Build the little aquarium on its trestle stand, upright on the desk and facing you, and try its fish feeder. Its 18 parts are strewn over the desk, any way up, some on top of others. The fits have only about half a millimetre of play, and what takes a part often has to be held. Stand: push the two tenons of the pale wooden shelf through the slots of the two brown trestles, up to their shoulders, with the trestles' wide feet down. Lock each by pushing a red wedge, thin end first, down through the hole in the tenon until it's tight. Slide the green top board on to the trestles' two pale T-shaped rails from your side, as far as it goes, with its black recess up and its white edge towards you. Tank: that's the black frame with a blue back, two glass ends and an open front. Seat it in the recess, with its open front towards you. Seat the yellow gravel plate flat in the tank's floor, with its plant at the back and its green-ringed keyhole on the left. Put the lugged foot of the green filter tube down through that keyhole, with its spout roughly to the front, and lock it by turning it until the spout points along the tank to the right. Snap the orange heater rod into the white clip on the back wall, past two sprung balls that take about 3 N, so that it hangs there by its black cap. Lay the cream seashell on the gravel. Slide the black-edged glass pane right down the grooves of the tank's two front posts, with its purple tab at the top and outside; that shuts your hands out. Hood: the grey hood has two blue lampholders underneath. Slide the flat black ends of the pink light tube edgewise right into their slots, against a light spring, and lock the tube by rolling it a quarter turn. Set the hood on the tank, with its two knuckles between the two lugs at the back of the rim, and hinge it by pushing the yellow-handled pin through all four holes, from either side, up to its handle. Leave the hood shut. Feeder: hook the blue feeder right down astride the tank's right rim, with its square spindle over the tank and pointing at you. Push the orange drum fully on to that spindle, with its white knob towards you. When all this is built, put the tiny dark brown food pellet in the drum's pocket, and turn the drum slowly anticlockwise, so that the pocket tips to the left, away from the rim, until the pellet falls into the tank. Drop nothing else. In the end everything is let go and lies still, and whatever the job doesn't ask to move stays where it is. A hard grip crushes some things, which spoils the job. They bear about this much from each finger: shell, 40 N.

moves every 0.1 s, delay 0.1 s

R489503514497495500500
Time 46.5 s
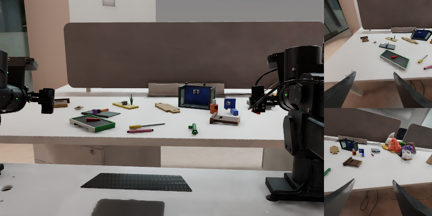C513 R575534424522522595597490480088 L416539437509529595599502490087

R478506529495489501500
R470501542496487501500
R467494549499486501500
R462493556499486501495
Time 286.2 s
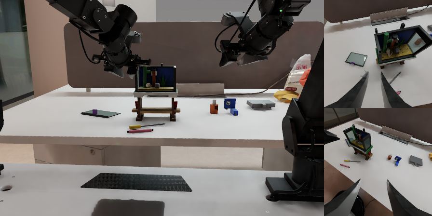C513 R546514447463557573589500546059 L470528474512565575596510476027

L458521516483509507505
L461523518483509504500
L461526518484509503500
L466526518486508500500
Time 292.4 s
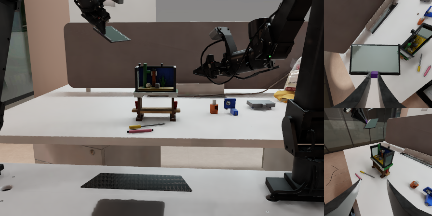C513 R528520455423525559562506579059 L454491494520575563556544430014

R498500498 L530484490517538545490
R498500498 L529492491517537547490
R498500499 L530496493517536548490
L532499494517535548490
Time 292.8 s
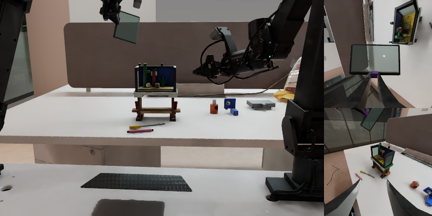C513 R527520454422525558561506579059 L469485488513570571476571434014

L532499494517534549490
L533499494517533549490
L533498494517532550490
L532504494516528547490
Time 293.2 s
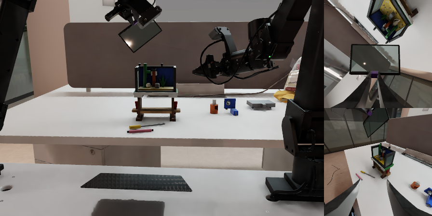C513 R527520454422524558561506579059 L482487483507561579416547472014

L533509494515525545490
L527519495512518534490
L523525497511512524490
L512523500507506514490
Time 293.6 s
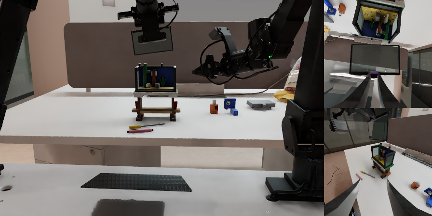C513 R527520454422524558561506579059 L494497480505553585400506502014

L506513502506502506490
L500505504504499501490
L499503503503498500490
L498501502
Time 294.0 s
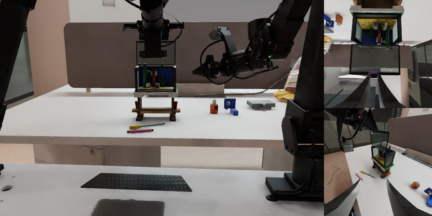C513 R527520454422524558561506579059 L495502480505551586400501505014

L498500502
L498497502
L498496502
L498496502
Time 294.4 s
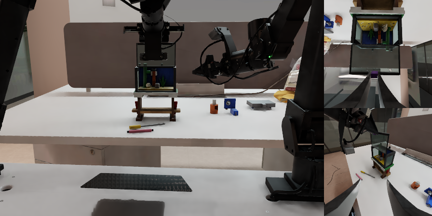C513 R527520454422524558561506579059 L495503480505551586400501505014

L498496501
L498497501
L500497501
L500499500
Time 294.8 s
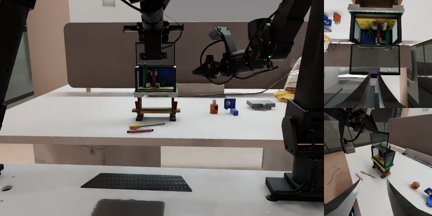C513 R527520454422524558561506579059 L495503480503549587400501504014

hold
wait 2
L500502500
L500503499
L500505499
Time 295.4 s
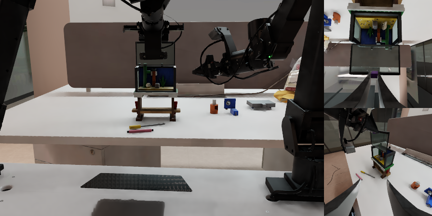C513 R527520454422524558561506579059 L495503480503549587400501503014

L500505500
L500505500
L500505500
L499506500
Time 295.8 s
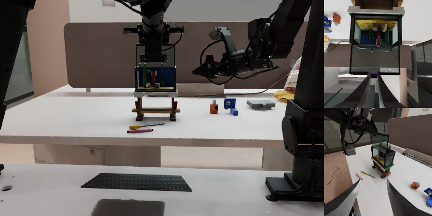C513 R527520454422524558561506579059 L495505480503549587400501504014

L499506500
L500504500
L500503500
hold
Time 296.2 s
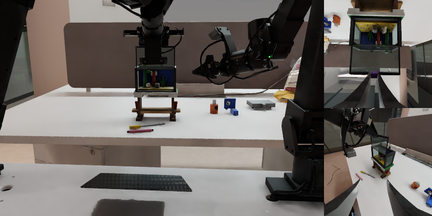C513 R527520454422524558561506579059 L495506480503549587400501503014

L500502501
L500502500
L500502500
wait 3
L500503501
L500505501
L500506501
L500506501
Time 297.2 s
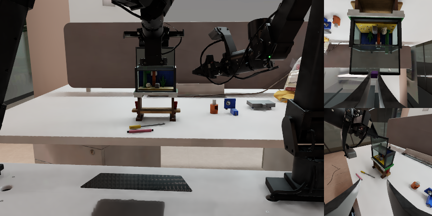C513 R527520454422524558561506579059 L495507480503549587400501503014

L500505500
L500505500
L500510501
L500516501
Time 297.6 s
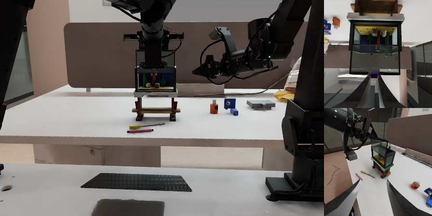C513 R527520454422524558561506579059 L495509480503549587400501503014

L501519501
L501519501
L501518501
L501516501
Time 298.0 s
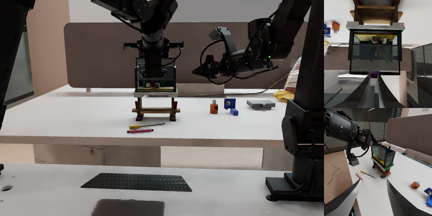C513 R527520454422524558561506579059 L495516480503549587400501503014

L501514501
L501509501
L501508501
L501508501
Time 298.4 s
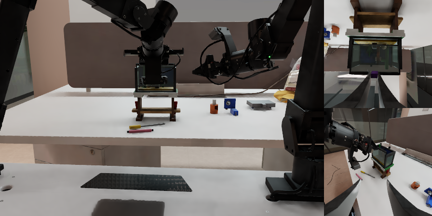C513 R527520454422524558561506579059 L495519480503549587400501503014

L501510501
L501510501
L501510501
L501507501
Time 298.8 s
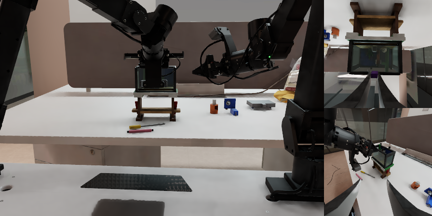C513 R527520454422524558561506579059 L495522480503549587400501503014

L501504500
L501502500
L501502500
L501502500
L501503501
L501502500
L501502500
L501502500
L501502500
L501502500
L501502500
hold
L500501500
L500500500
L500500500500500500514
L500500500500500500505
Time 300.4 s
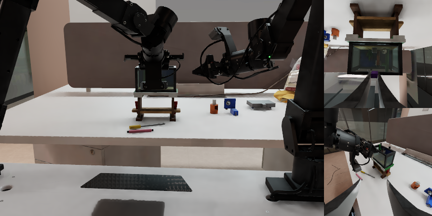C513 R527520454422524558561506579059 L495523480504549587400501504015

hold
L497498500
L497498500
L497498500
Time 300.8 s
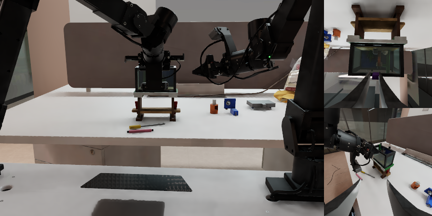C513 R527520454422524558561506579059 L496523480504549587400501504019

L497498500
L498493492501501501500
L498488484501502500500
R513506509498506499500 L499483476500504496500
R525511519496512497500 L499482471499504492500
R538516530494517495500 L492485471493501474500
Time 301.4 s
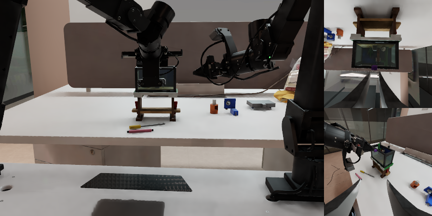C513 R531522457426527562565507575059 L494518473508548587400504507019

R544517535492519495500 L488488473488498458500
R551521539491521494486 L486492481483494448512
R554523541490522494486 L486495490481491444512
R556525542489521493477 L486498495478489443525
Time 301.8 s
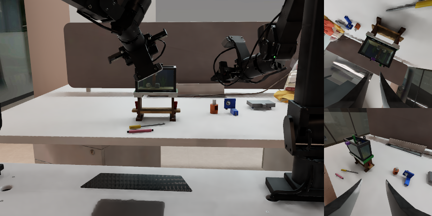C513 R548529471445539574582509556047 L487515465531552580418556495029

R557525541489521493484 L487498497477488443519
R557525541489520493490 L488498500476488443522
R557525540489519493500 L488499501474489443513
R556525540488517494500 L487498503473491445507
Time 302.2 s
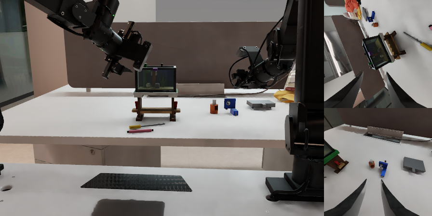C513 R569538488469553579594508532031 L479516466551547572473588461058

R555526539488516494500 L487498504473492446500
R549524535489514494500 L488498504474495450500
R545523531489513494500 L489497504475497454500
R536519526491510495500 L490496504477499460500
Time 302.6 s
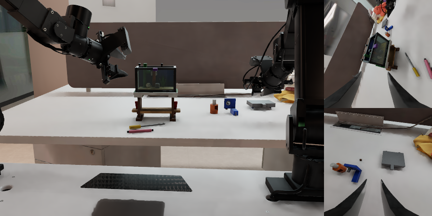C513 R585546501485563576599505516031 L472518468565536567525574437059

R531517522492508496500 L491499503478501464500
R520514516495505497500 L492499503479503469500
R514511512496503497500 L492499503481504472500
R507508508498502498500 L493498502483505476500
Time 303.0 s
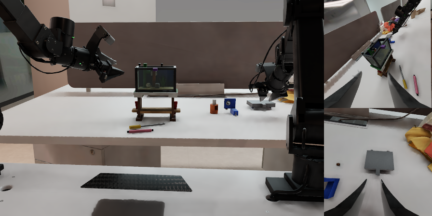C513 R595553510494570571600501507031 L466519471577522560552533421059

R503505506 L494499501485505480500
R501503504 L495499501486505482500
R502500503 L495500501487506483500
R502499502 L498499499492505489500
